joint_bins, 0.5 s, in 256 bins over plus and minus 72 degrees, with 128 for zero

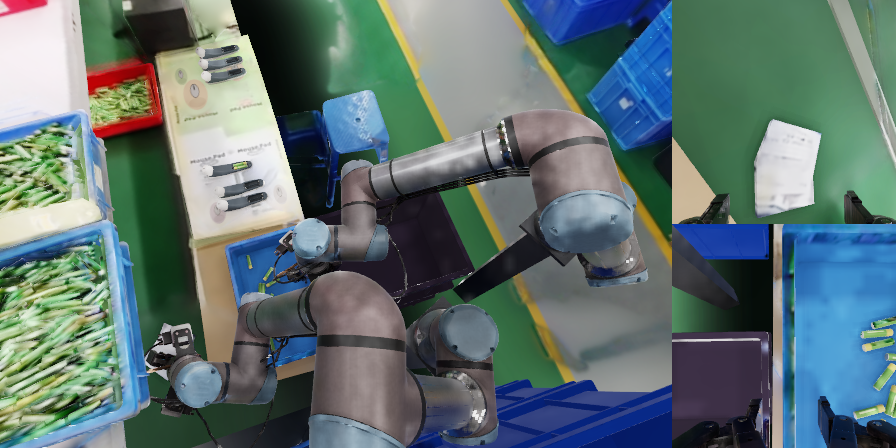R joints 140 -51 84 -125 -89 74, 343 389 120, 2 2 -100, 39 92 3, 49. L joints 136 -56 113 -177 -98 101, 395 790 113, 44 26 -86, 72 47 51, 88. Camera 109 510 1147, 28 -24 -93, -64 -77 0

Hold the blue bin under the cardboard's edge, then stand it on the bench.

126 124 128 132 128 126 255 128 128 128 128 128 128 255
